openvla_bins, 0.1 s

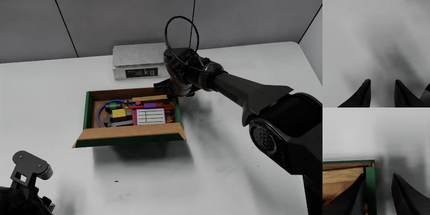R 51 -44 776, -1 21 98, 100 -6 3, 27. L -258 219 579, 10 36 93, 91 35 -23, 24. Camera 677, 0 -55 -84

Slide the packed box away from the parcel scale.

128 128 128 128 127 128 0 128 128 128 128 128 128 63
